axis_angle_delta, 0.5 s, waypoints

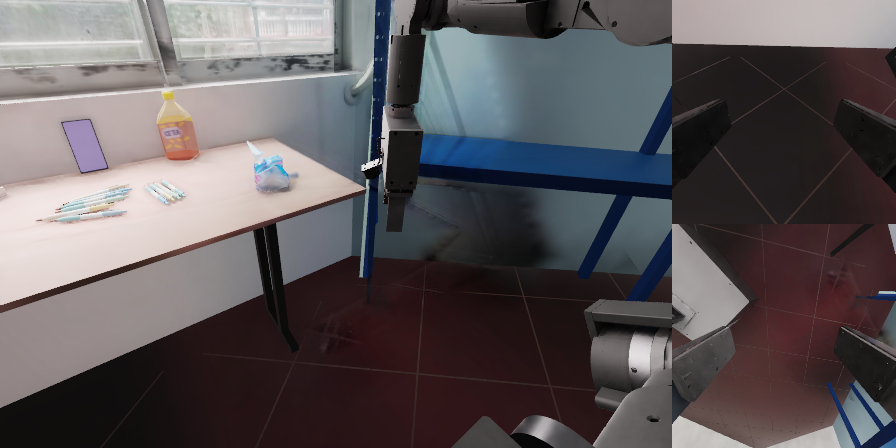R 474 -401 99, -1 0 -100, 77 -63 0, 86. L 566 403 -370, 74 1 -67, 1 -100 0, 86. Base. Head -35 32. Camera 129 -43 370, 70 -48 -52, -57 -82 0

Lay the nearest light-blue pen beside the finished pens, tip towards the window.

right rotation: -0.35 0.92 0.15 0.1
left position: 0.0 0.0 0.0
base: 2.5 0.5 1.8
head: 0.1 0.0
